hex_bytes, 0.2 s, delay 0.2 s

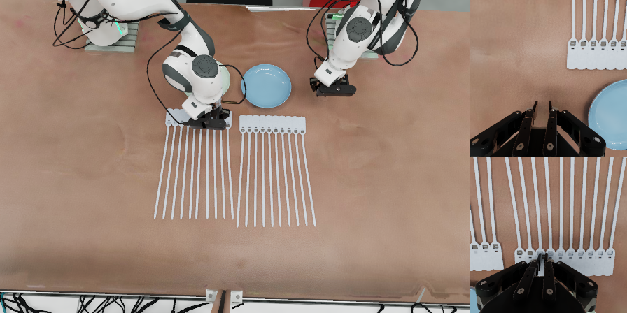R -73 1002 472, -1 100 1, -100 -1 5, 11. L 349 981 585, 0 100 1, -100 0 3, 27. Camera 1022, 1 95 31, 100 -1 0

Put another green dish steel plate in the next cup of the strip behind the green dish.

8007FD7F9800800800DF6800800800800800800B2D
